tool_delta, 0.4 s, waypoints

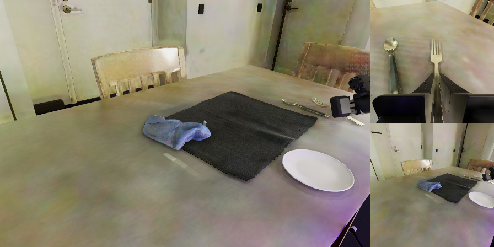R 515 316 722, -25 55 80, 96 2 29, 6. Camera 331, 2 47 88, 100 -3 0

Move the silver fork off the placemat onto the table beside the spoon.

R501500501500500500524
